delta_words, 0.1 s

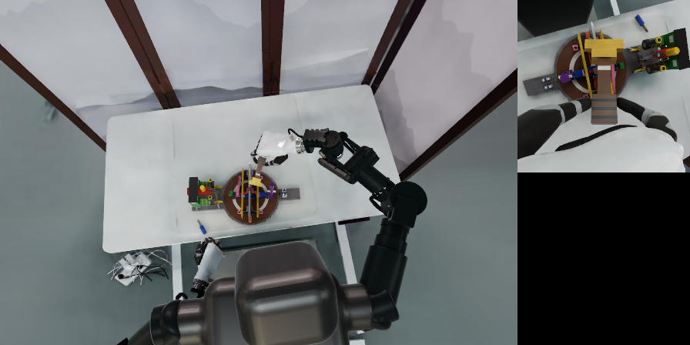R -6 952 397, -29 92 -26, -95 -25 18, 23, tips -30 131 183, -35 171 191, -34 130 137, -57 133 135, -75 133 133. L -212 1172 180, -44 69 58, 82 4 57, 33, tips 49 125 183, 55 174 190, 48 129 136, 70 130 131, 89 132 128. Camera 1244, -1 93 36, 100 2 0

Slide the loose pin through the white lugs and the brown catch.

R right 0 close 23t500499500i500500500 L left 5 down 21 away 18 tipnear 1 cw 2 close 2t500500500i500500500r500500500
